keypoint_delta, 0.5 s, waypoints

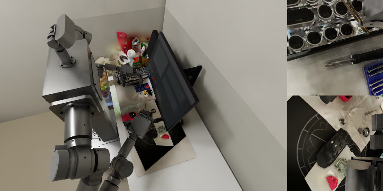R -18 833 363, -1 96 28, -86 14 -50, 61, tips -61 -57 143, -75 -126 141, -50 -144 139, -6 -90 63. L -115 930 779, -14 91 -38, 85 31 42, 124, tips -61 50 146, -92 187 127, -73 217 120, -11 105 32. Camera 973, 0 82 57, 100 0 0

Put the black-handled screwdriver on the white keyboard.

R500500500504499502496501498t500500500m500501500r500500501 L492501499505501501498498497t501500500i500500500m500500500r500500500
